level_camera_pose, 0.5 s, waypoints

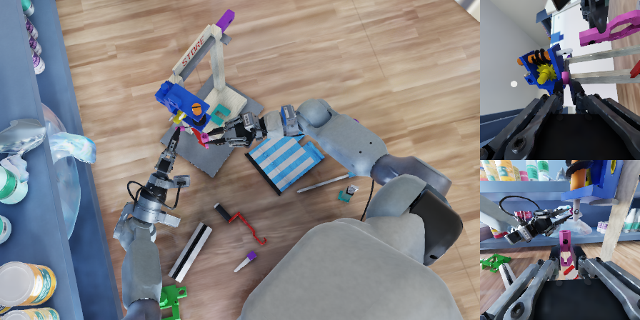R -89 1193 400, -98 6 -19, -19 -3 98, 20. L -160 1136 402, 37 -34 87, -6 92 38, 12. Camera 1433, 0 96 27, 100 0 0
R478798350402506481481497598020 L460784350537466587494592538012

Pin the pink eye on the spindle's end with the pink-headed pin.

R476797354401500484484500599000 L460784350537466587494592538000
